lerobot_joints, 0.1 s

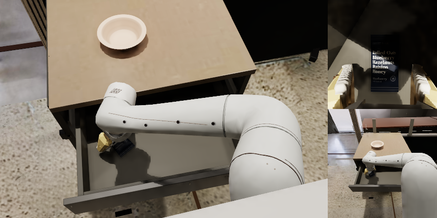R joints 11 33 46 85 -32 60 35, 594 129 -167, 21 13 -97, 51 -86 -1, 108. Camera 153 60 688, 51 -12 -85, -22 -98 0
{"j1.pos": 11.3, "j2.pos": 33.1, "j3.pos": 46.2, "j4.pos": 85.1, "j5.pos": -32.3, "j6.pos": 60.1, "j7.pos": 35.3, "grip.pos": 68}

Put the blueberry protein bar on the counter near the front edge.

{"j1.pos": 11.1, "j2.pos": 33.3, "j3.pos": 46.1, "j4.pos": 85.5, "j5.pos": -33.1, "j6.pos": 59.2, "j7.pos": 35.5, "grip.pos": 67}
